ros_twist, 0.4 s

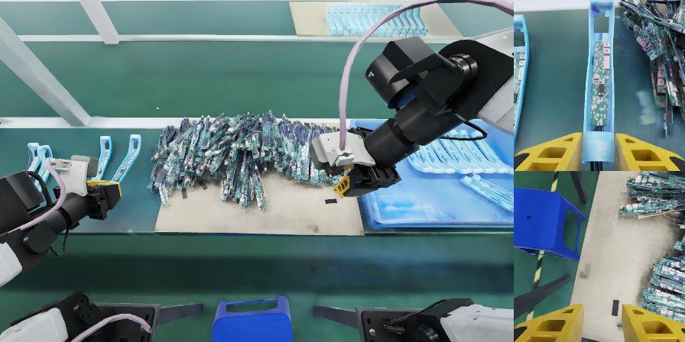R 241 -140 196, -10 44 -89, 98 22 0, 24. L 285 360 68, 78 -13 -61, -14 -99 4, 20. Camera 57 -1 559, 49 1 -87, 2 -100 -1

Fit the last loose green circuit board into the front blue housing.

right_twist: {linear: {x: 0.000, y: 0.000, z: 0.000}, angular: {x: 0.00, y: 0.00, z: 0.00}}
right_gripper: {position: 0.023}
left_twist: {linear: {x: 0.016, y: 0.031, z: -0.027}, angular: {x: 0.04, y: -0.06, z: 0.19}}
left_gripper: {position: 0.008}
